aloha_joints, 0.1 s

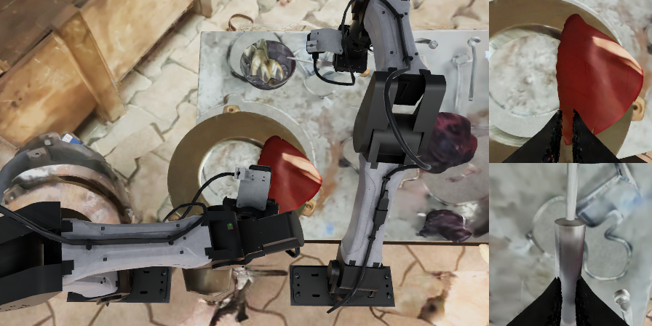R joints -5 134 121 -69 -5 -88, 488 -248 72, 14 8 -99, 99 -11 13, 13. L joints -78 87 48 -30 -36 -64, 163 -54 80, 64 -17 -75, -15 -98 9, 11. Camera -31 -40 803, 35 2 -94, 2 -100 -1
[-1.360, 1.511, 0.840, -0.518, -0.630, -1.123, 0.12, -0.080, 2.333, 2.108, -1.206, -0.093, -1.542, 0.14]

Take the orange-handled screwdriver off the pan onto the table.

[-1.388, 1.539, 0.917, -0.614, -0.736, -1.179, 0.00, -0.080, 2.328, 2.097, -1.205, -0.098, -1.548, 0.00]
